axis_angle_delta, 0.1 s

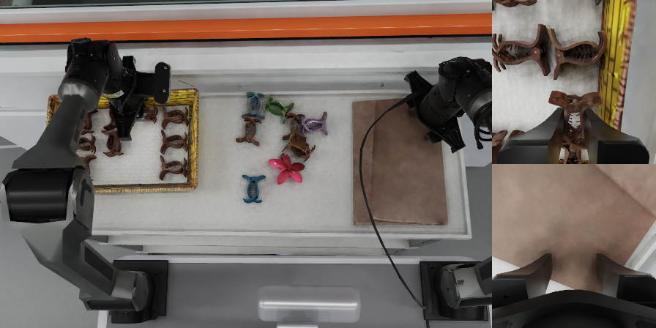R 311 -270 -59, 4 2 -100, 90 44 5, 51. L 349 290 -25, -1 0 -100, 100 -1 -1, 19. Camera 3 0 846, 25 8 -96, -2 -100 -9

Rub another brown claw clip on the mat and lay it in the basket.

right position: -1.1 -0.3 0.0; rotation: -0.30 0.87 0.38 2.6; gripper: 5.0
left position: 0.1 0.0 -1.9; rotation: 0.00 -0.76 0.65 1.3; gripper: 0.0
